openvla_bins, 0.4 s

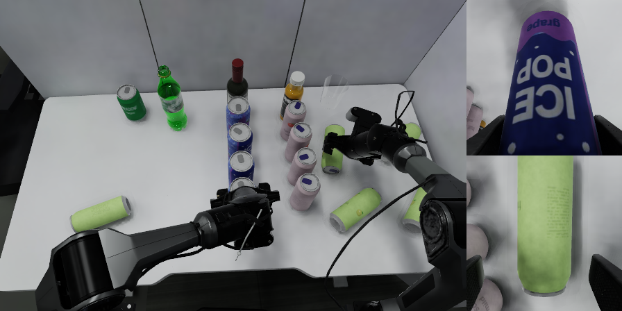R 290 -14 882, -12 8 99, 95 29 9, 80. L 21 91 755, -6 -4 100, -99 11 -6, 65. Camera 870, 0 -46 -89

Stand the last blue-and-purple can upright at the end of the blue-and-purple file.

128 128 128 128 128 128 206 128 137 141 128 128 129 127
